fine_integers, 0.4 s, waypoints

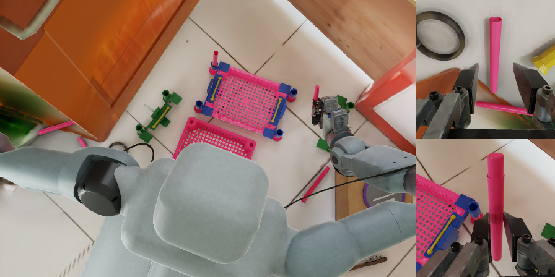R 480 -185 185, 58 37 -73, 54 -84 0, 15. L 34 414 74, 19 28 -94, -84 55 -1, 37. Camera 1 -3 1792, 15 6 -99, 37 -93 0
47965,-18479,18454,-26307,-7731,-10500,1514,3423,41371,7434,-13422,24844,2272,3661

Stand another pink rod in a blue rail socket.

50141,-14651,18056,-25862,-7616,-11249,0,3496,41371,7446,-13424,24819,2324,3700
